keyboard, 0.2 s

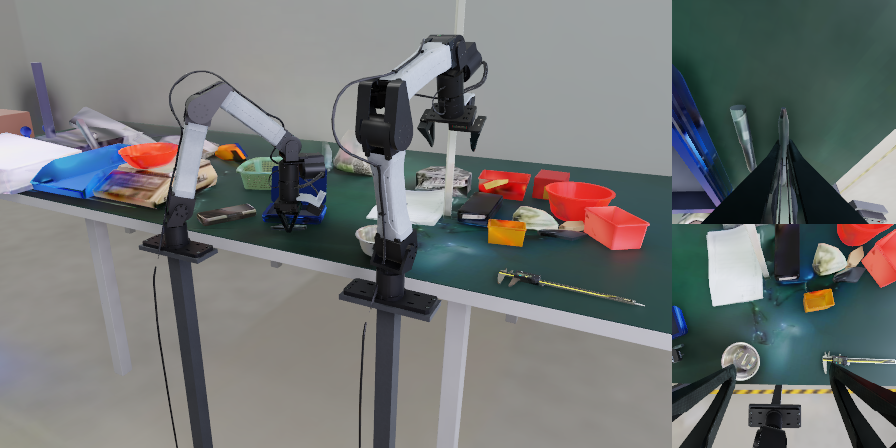R 277 260 1223, 18 90 41, 89 2 -45, 98. L -140 538 1393, -3 100 -1, -12 -1 -99, 8. Camera 559, 0 36 93, 100 1 0

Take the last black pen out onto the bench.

L> d1 f2 x8
